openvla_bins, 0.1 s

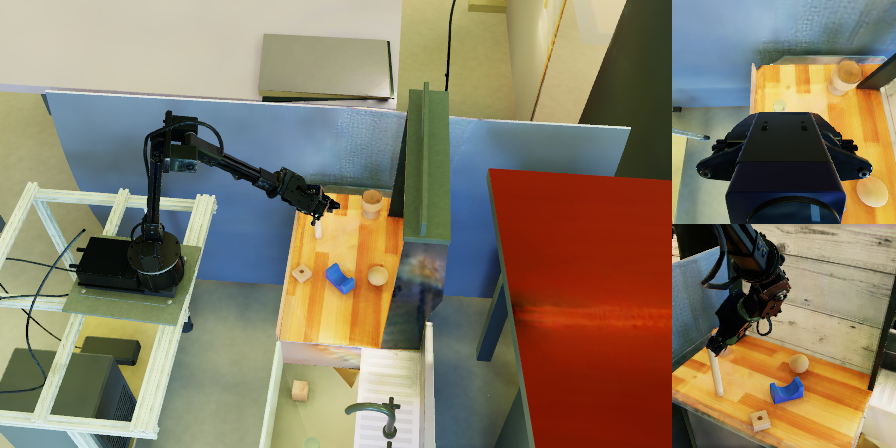R -39 -38 1413, 8 1 100, 99 8 -8, 43. Camera 1310, 0 -63 -78

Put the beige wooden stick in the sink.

128 128 128 128 128 128 198
